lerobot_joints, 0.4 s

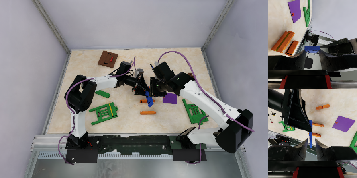R joints 37 76 67 -50 -1 34, 234 -103 178, 38 33 -86, 12 -95 -30, 28. L joints -34 119 74 4 66 -61, 271 -78 138, -25 -93 -25, 11 -29 95, 46. Camera -108 -19 862, 48 3 -88, 0 -100 -3
{"right_j1.pos": 37.3, "right_j2.pos": 75.8, "right_j3.pos": 67.0, "right_j4.pos": -50.3, "right_j5.pos": -0.6, "right_j6.pos": 33.5, "right_grip.pos": 32, "left_j1.pos": -34.3, "left_j2.pos": 118.7, "left_j3.pos": 73.6, "left_j4.pos": 3.9, "left_j5.pos": 65.7, "left_j6.pos": -61.2, "left_grip.pos": 52}

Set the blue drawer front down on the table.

{"right_j1.pos": 37.3, "right_j2.pos": 77.8, "right_j3.pos": 65.2, "right_j4.pos": -45.9, "right_j5.pos": -0.9, "right_j6.pos": 33.4, "right_grip.pos": 33, "left_j1.pos": -34.3, "left_j2.pos": 118.7, "left_j3.pos": 73.6, "left_j4.pos": 3.9, "left_j5.pos": 65.7, "left_j6.pos": -61.2, "left_grip.pos": 39}
